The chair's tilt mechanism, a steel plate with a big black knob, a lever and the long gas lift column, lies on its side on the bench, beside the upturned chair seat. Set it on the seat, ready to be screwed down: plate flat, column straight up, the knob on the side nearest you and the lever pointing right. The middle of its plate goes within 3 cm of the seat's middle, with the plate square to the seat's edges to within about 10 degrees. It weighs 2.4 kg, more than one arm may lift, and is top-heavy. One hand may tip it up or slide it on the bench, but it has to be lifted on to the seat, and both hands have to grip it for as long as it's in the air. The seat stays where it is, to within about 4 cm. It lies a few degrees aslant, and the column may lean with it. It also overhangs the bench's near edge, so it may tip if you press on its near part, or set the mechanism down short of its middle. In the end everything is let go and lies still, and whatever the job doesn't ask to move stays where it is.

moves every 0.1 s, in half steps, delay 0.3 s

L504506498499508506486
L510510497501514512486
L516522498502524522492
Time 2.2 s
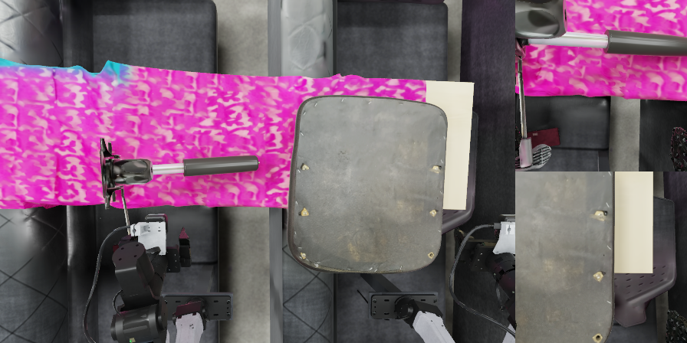C593 R636728205499588547600502497094 L457727208500587549600499501094

L525524497505534531500
L526522499508538535500
L522520504510540539500
L519522510512540539500
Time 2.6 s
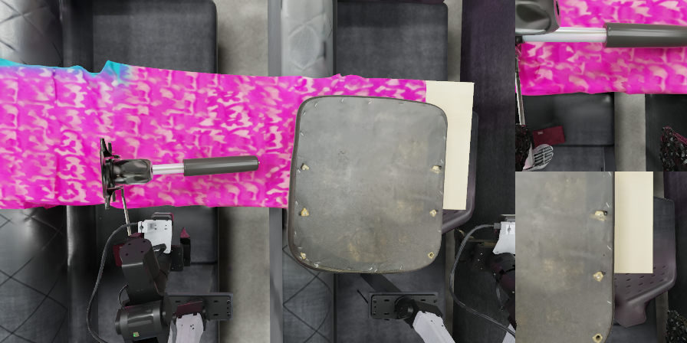C593 R636728205499588547600502497094 L459731207500589546600503494081

L518526516512540539500
L518528520512540539500
L520528522512540539500
L519530526512538539500
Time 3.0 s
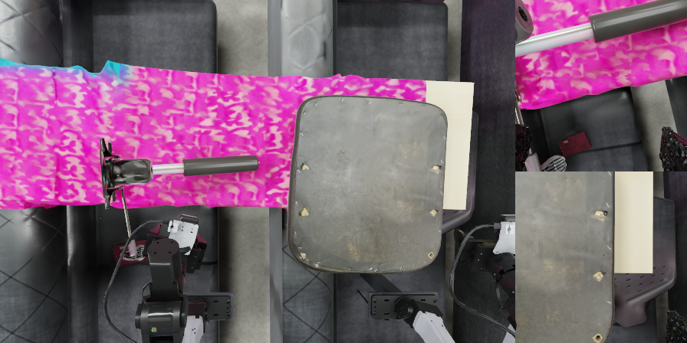C593 R636728205499588547600502497094 L465737206496588547594519473081

L517530528514538540500
L517530532514538540500
L517530534514540540500
L516528538516540538500
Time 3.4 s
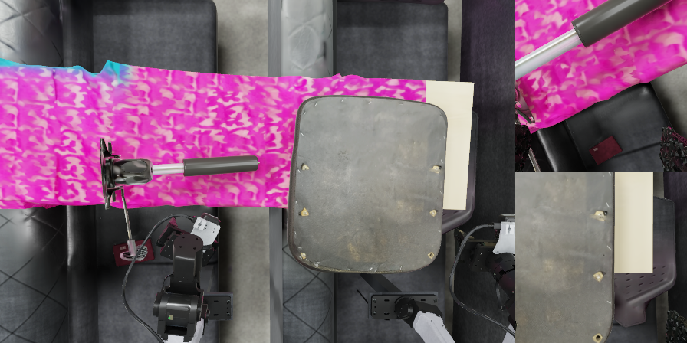C593 R636728205499588547600502497094 L469745208491587548582535454081

L516532540514540538500
L513532544514540538500
L515532548514542538500
L513536552514542538500
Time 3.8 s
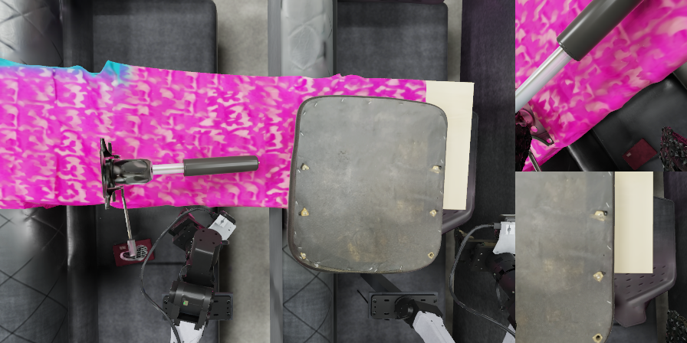C593 R636728205499588547600502497094 L473754211486584552563548439081

L514542554512542539500
L512542558510542539500
L510540559510542537500
L505520549511532527500
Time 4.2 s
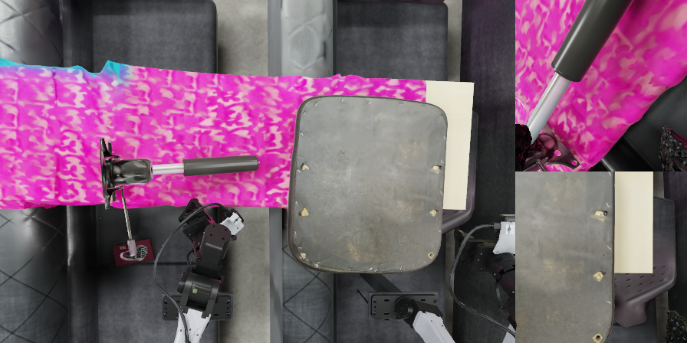C593 R636728205499588547600502497094 L475762216483580557541559430081

L503516545511528525500
L501512544512526523500
L500520540510524523500
L497518532506520521500
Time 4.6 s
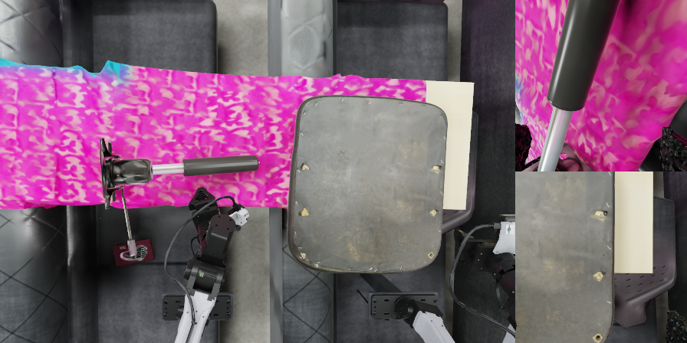C593 R636728205499588547600502497094 L477769222483577561517564425081

L493512529506516517500
L491506527506512515500
L489510525505510513500
L490514521505510513500
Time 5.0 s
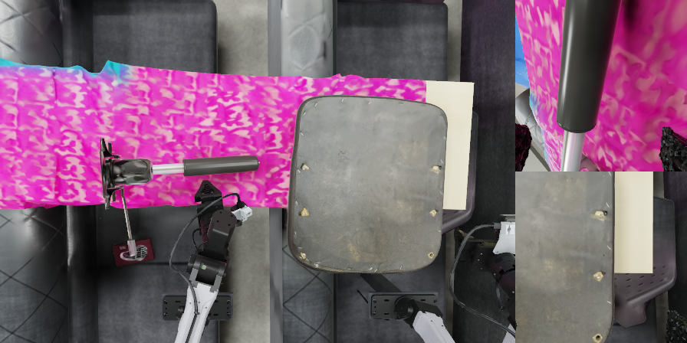C593 R636728205499588547600502497094 L478773226483574565502566425081

L490514519503510512500
L492514519503510512500
L492510517503508508500
L493506511504506504500
